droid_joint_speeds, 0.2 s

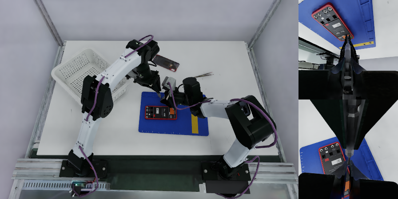R joints 29 98 41 27 -31 -17, 321 -33 66, 38 82 -44, 91 -42 -1, 8. L joints -34 130 126 -84 15 -99, 336 -7 134, -13 -24 -96, 91 -42 -2, 14. Camera -157 15 946, 48 1 -88, 2 -100 -1

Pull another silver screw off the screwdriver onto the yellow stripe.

[-0.01, -0.01, -0.01, -0.12, 0.06, -0.02, 0.97, 0.03, -0.25, -0.17, 0.08, -0.05, -0.04, 1.00]
